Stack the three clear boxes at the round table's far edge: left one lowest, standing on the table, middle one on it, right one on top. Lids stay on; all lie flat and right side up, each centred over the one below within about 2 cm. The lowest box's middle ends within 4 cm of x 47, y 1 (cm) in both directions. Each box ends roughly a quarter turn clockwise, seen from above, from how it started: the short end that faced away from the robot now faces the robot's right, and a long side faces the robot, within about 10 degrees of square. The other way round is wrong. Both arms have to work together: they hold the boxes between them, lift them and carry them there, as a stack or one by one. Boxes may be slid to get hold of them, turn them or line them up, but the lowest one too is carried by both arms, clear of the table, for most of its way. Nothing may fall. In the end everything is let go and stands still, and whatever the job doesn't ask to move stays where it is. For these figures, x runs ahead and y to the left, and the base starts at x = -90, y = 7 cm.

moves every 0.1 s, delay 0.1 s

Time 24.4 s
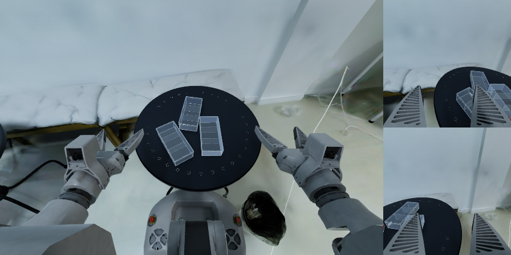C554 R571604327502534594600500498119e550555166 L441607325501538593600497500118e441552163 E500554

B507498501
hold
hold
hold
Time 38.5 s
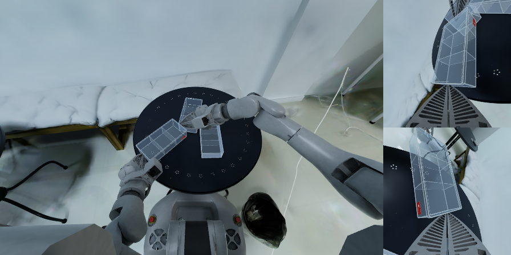C553 R486646365429565527464433565000e590593269 L445646324481559579559571461000e419582193 E500554

R498482514499505502500 L508481538502506499500
R499484515499505502500 L509482540503506499500
R500487516499504502500 L510485540503507499500
R500490516499504502500 L511488540502507499500
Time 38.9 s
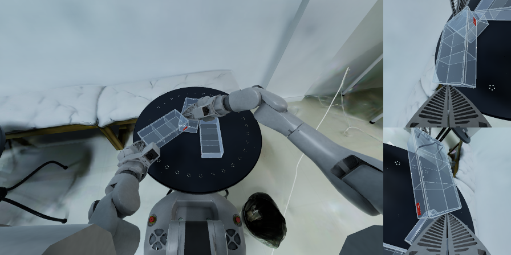C553 R489641374432564534471433568000e589592270 L445641337486558580557571458000e414587204 E500554

R502493517499504502500 L515490539502507499500e499513530
R502494517499504502500 L515491539502507499500e502513529
R502494519500504502500 L517491540502507499500
R501494519500504502500 L517491540502506499500
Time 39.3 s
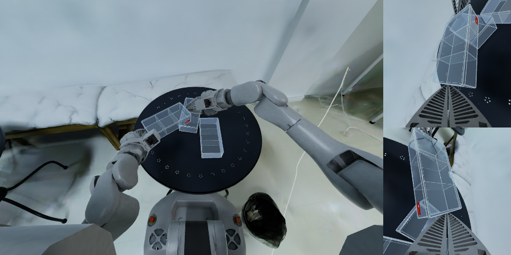C553 R494639384435564540477433571000e587592274 L446640350491558581554571455000e412591215 E500554

R501495519499504502500 L517492540502507498500
R501495520499504502500 L519493539501507498500
R501495520500504502500 L519494538501507499500
R501495520500504502500 L519494538501507499500
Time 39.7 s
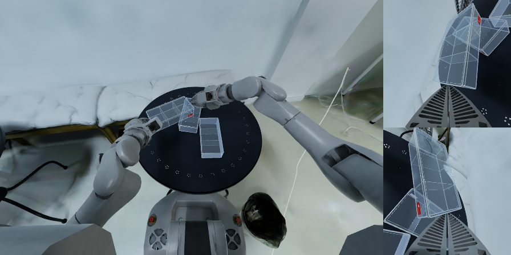C553 R498639394438564545483433572000e584591277 L448639365495558581551571452000e412594228 E500554

R500495519500504502500 L519495537501508499500
R500494520500504502500 L520494538502508498500
R499495519500504502500 L520495537501507498500
R499496520500504502500 L520495536501507499500
